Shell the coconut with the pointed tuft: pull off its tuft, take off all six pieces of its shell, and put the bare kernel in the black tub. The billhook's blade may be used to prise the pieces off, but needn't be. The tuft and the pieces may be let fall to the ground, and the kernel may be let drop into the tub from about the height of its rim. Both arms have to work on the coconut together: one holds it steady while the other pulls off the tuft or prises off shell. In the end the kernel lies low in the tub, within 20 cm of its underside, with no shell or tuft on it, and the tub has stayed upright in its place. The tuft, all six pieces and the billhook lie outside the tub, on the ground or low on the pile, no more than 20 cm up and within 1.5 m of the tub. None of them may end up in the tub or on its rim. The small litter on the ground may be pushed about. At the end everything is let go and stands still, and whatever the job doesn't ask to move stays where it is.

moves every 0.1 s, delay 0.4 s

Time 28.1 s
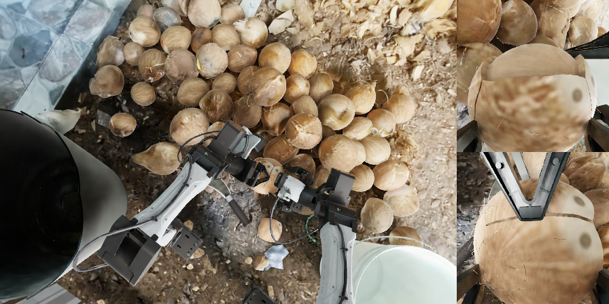C581 R534718259439567542543484589083 L524716265563576482563437456081

R500494499501499499460 L501495503471466505490
R505491493500500499460 L501495503478472504490
R510487488499500500460 L501495504481475503490
R516482484499501499490 L501495505484477503490
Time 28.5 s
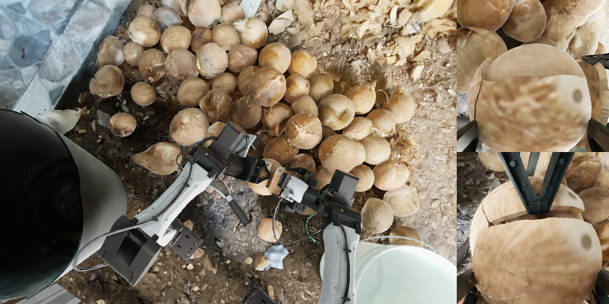C581 R535718259439567543544483588081 L524716265563575481574434483081

R521478484 L501496507486477503490
R522478484502502498490 L501496509487478503490
R520480485503501498490 L500496510488478503490
R514486487503501498518 L500496510488478503490
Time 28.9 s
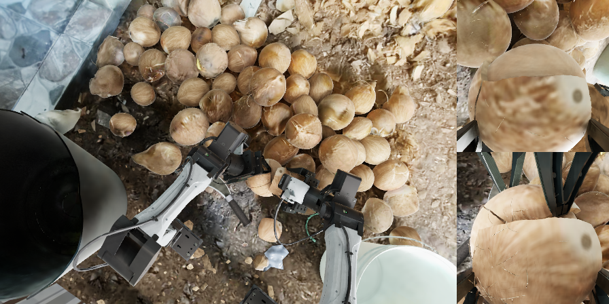C581 R536714258439567543542482589081 L525716265565573478576439524081

R509491491503501498518 L500496511488478503490
R503496493502502498516 L500496511488479503490
R501500493500503499500 L500496511488479503490
R499506493499503499500 L501496511490481502490
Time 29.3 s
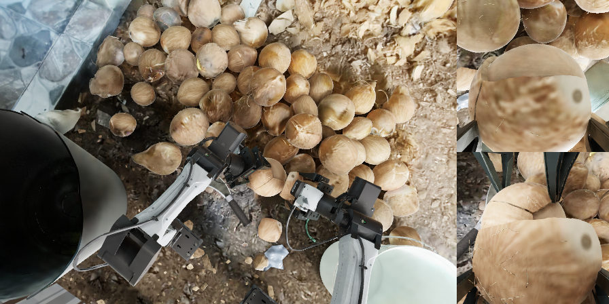C581 R544707255442566547543477587082 L526715266568570479568450553081

R496513492496504500500 L501497512492483502490
R492521496495504501500 L500497512496487501490
R489525499494505501500 L499498512499490500490
R484529502493505501500 L499498512502494500490
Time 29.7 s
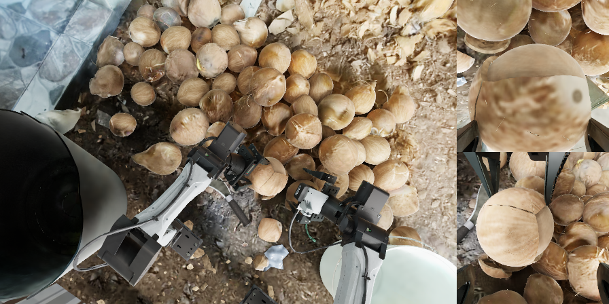C581 R545703256444565552542468585097 L526715266569569480559462571081

R482532503492505501500 L498499512504496500490
R484531502491506502500 L498499512506497500490
R487530500490506502500 L499499512506498500490
R492527496489506502500 L498499511506498500490
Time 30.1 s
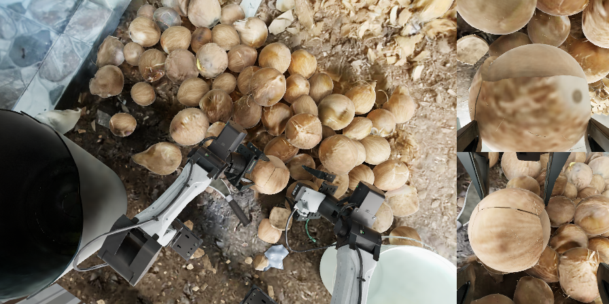C581 R543705259446562557542461582097 L527715268572567482549470581081

R497525493489505502500 L498499510506498500490
R499524491490505502500 L498499510506498500490
R500523491490504502500 L498499510506499501490
R500523490490504502500 L498499509506499501490
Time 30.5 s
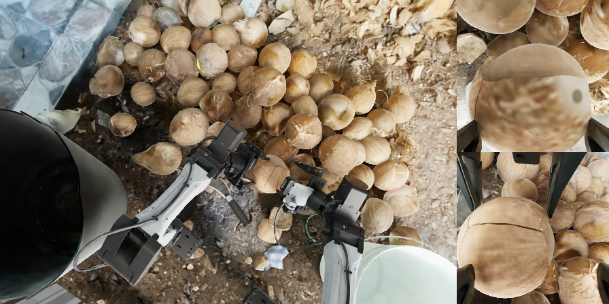C581 R539708263447562558542459581097 L527714268572567482549469582081

R499522491490504502500 L498499508505499501490
R499520492491503502500 L499498506504500501490
R499514495494502501500 L499498504503500500490
R500510497496501501500 L500497502
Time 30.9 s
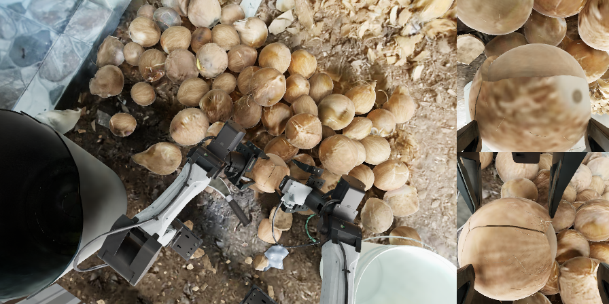C581 R538709263448562558544461581097 L527715269573567484547469582081

R500506498 L501497501
R499503499 L501497501
L501497501
L501497501
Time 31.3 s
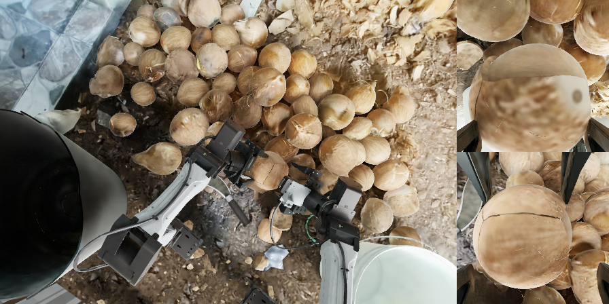C581 R538713261449565556546466582097 L526715271572568486547467582081

L501497500
L501497500
L501498500
hold
hold
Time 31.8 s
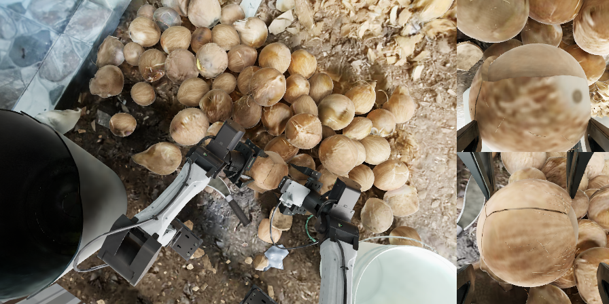C581 R538714260449566555547468582097 L526715271572568486547466581081

hold
R497503501501499500500
R493506503500498500500
R490509505500497500500
R490510506500497499500
R493509506
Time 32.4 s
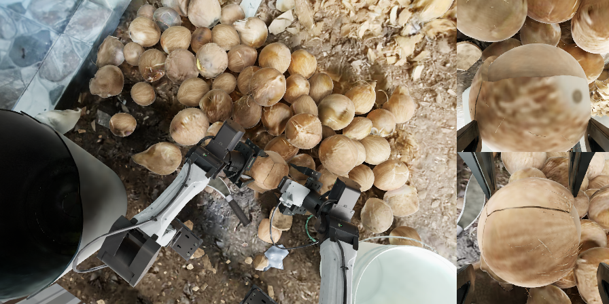C581 R538714260449566555547468582097 L526715271572568486547466581081

R495508506
R498505505
R500503503
R502501502
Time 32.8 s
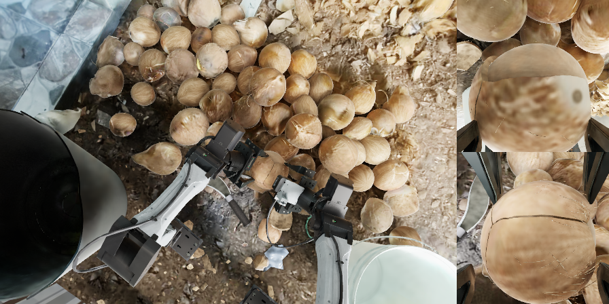C581 R534717261447566552544469584097 L526715271572568487547466581081

R502501502
R502501502
R501500502
hold
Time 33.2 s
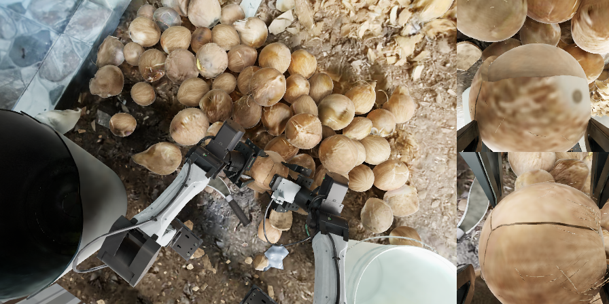C581 R533719262447567552543469585097 L526715271572568487547466581081

hold
R500500501501500500488
R500500501501500500488
R500500500500500501484
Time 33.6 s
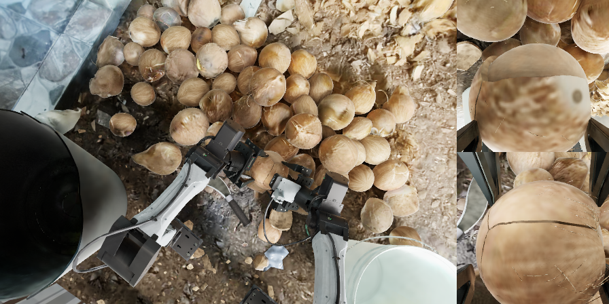C581 R533719262447567552544468584097 L526715271572568487547466581081

R499501498499499501489
R499501498499499501480
R499500498500499501481
R499500499500499501482
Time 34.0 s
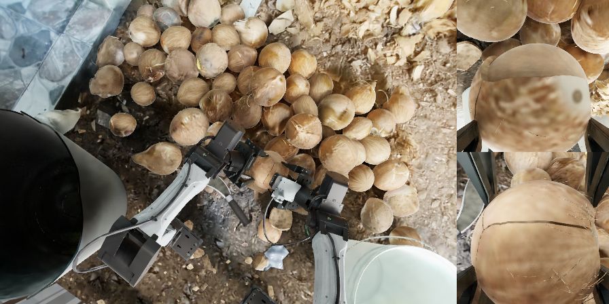C581 R534719263448567554544467584086 L526715271572568487547466581081

R499500498499499501482
hold
hold
hold
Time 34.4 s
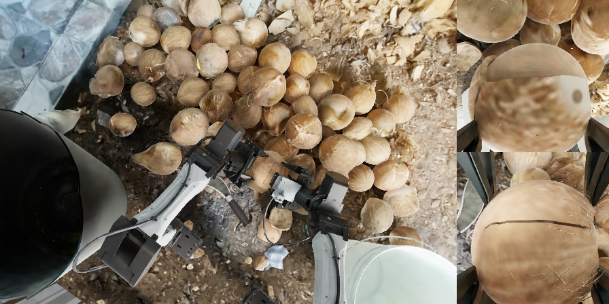C581 R534719263448567554544467584085 L526715271572568487547466581081

hold
hold
R500498499
R502497498
R503495497
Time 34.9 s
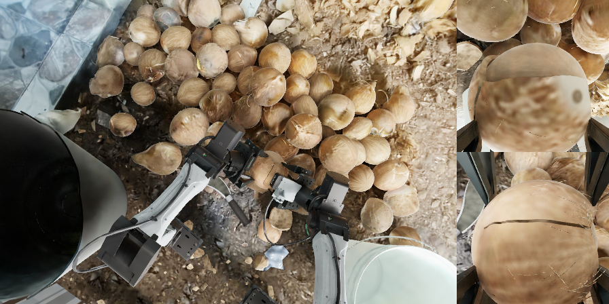C581 R534719263448567553544468584085 L526715271572568486547466581081

R503494497
R503494497
R503494497 L499500502
R503494498500502501490 L499500503
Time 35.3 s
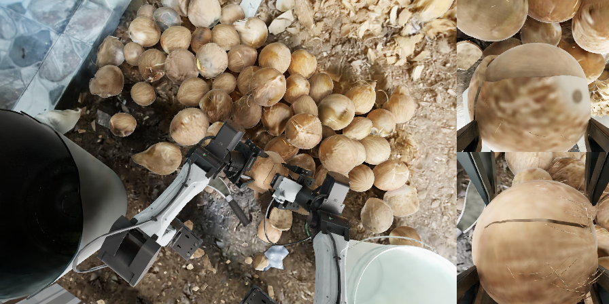C581 R534718262447567553544469584084 L527715270572568486548466581081

R503495498499504502490 L499500503
R502495498495509507490 L498500503
R502495498491513511490 L498499503
R501495498486517516490 L497499503
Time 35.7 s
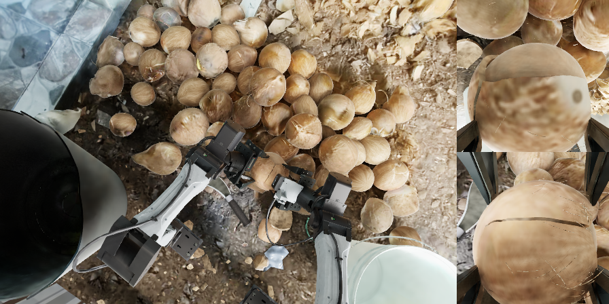C581 R534718262446566552544469584083 L527714270573567485548466581081

R501495498483521520490 L497499502
R501495499481524523490 L497499501
R500494500482523522460 L496502498
R499485505488521521460 L489513494497499506490
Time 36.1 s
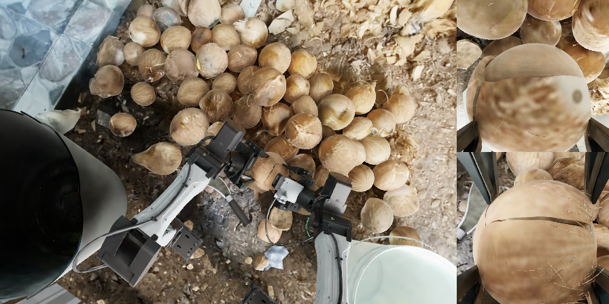C581 R534718262446566552546472584083 L527714270573567486548466581081

R500478507491520520460 L485519494497498508490
R501477507491520520490 L479513495499500508490
R501475508491519520490 L473507494501502508490
R502474508490521522490 L470500495507506506490
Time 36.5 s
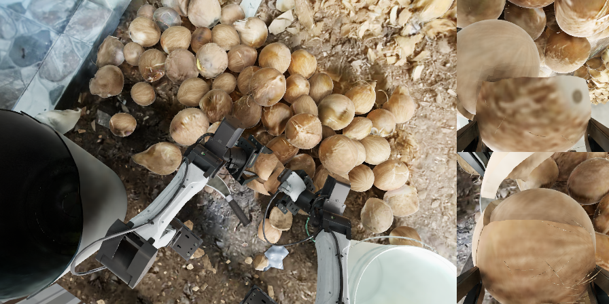C581 R534722258446570547566502575081 L529708273577562487546459579081

R504474508488523523490 L470496495511510504490
R507473508484528527490 L472497493515514503490
R508472508481532529490 L475499492519517502490
R510470510478536531490 L482506490522520501519
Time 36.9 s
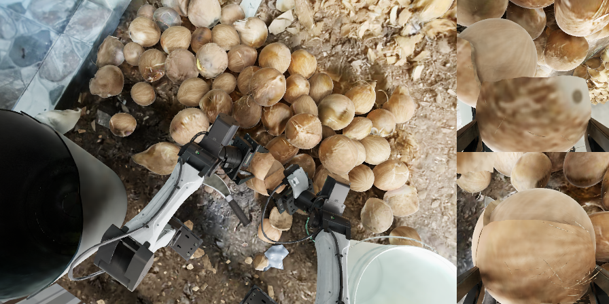C581 R533722258444570545579527555081 L524703273577562488546458578081

R511468510477539533490 L488512489524521501519
R513466512476541533490 L494519488525522501516
R514464513477542532490 L497524487526523501500
R515463514477542531490 L498531484526523502500
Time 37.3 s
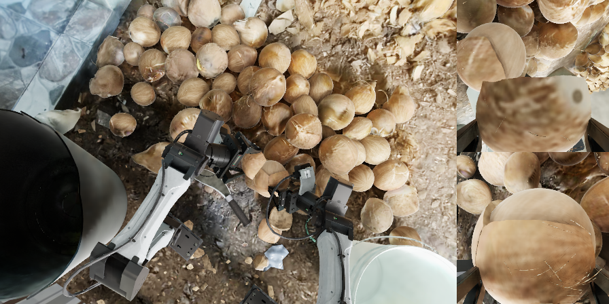C581 R534721257443570543581555518081 L518695273579561490553441561082

R516462515477543530490 L498536482525522503500
R518461516478544528490 L501538481525521504500
R518462516478544527490 L503539481525521504500
R518463515478544526490 L510545481523519505500
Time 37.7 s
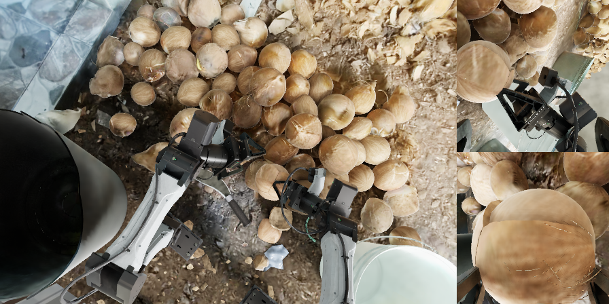C581 R536720257442569542559572464081 L519691272582557493556421526098

R518463515480543524490 L515551482522517505500
R518464515484538520490 L519556482518514507500
R517464515488533516490 L519562485515510509500
R516465515495524510490 L517564489510506511500
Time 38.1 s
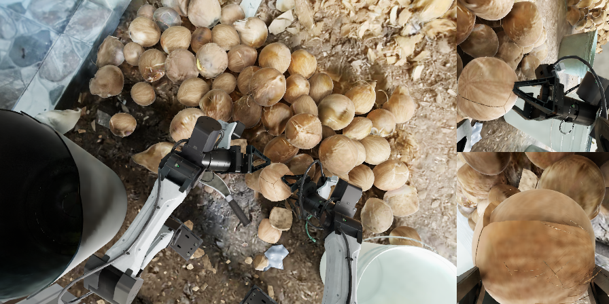C581 R539718259442570543523564426081 L523691270584554494553416490098

R515466515501516505490 L513566491507503513500
R513468515505510502490 L502559493502500514500
R511469515508506500490 L493553494499498514500
R510469516509504499490 L489548496497496514500
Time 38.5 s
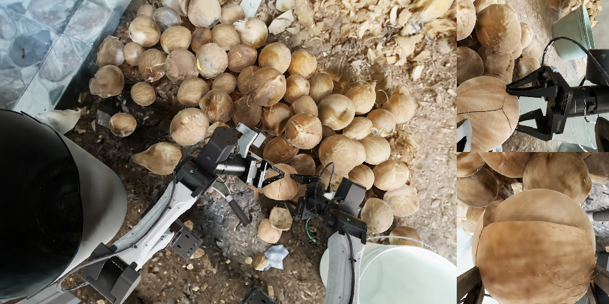C581 R543717260445572543481539410081 L535695266588547493540420455098

R509469515510503499490 L489546495497496513500
R509470515510503498490 L489546495496496513500
R507474512509502498490 L489546494496496513500
R504478508508501499490 L490539496497497512500
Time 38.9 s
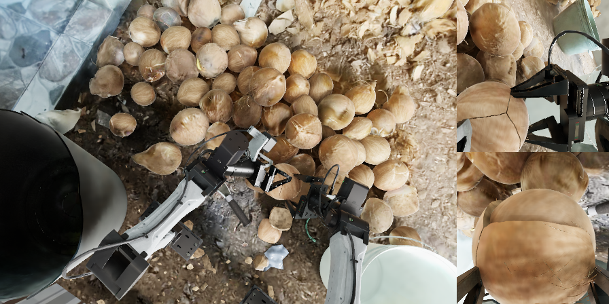C581 R544717260446573543474534410081 L538698266587548493539422450098

R501482505506500499490 L492526498498497508500
R499485503505499500490 L495514500500498505500
R499489502504499500490 L497507500
R499494501 L499502500
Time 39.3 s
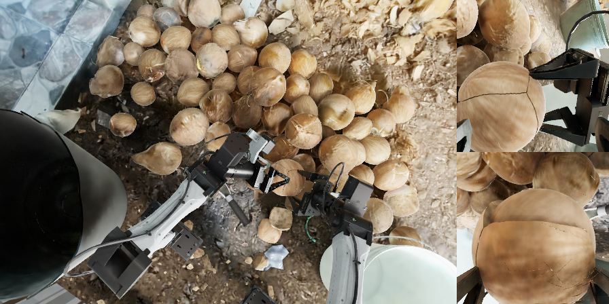C581 R546713263448571547472538412081 L537705265584553493544424452098

hold
hold
hold
hold
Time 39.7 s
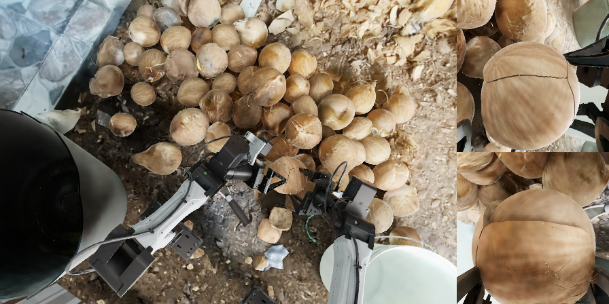C581 R546709264448569550472542414081 L535710265581558494549427453098

L503502497499500499500
L506505495499499498500
L509508494
L509510495498497498500
L509508498498497499500
L507507500497497500500
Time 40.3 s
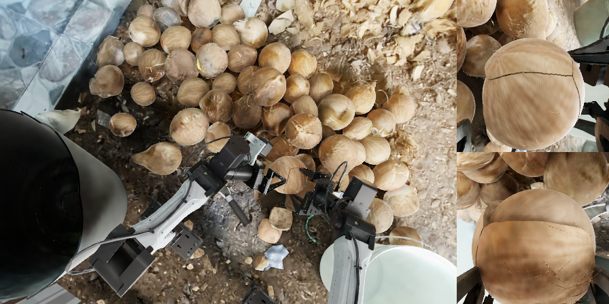C581 R546709264448569550472542414081 L536711264581558494549427453098

L504504502498497500500
L502501502499497500500
L501499502
L501499502
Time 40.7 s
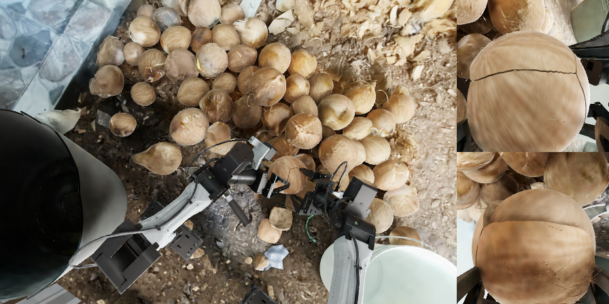C581 R546709264448569550472542414081 L539713262582556494547426452098

L501498502
L501498502
L501499501
hold
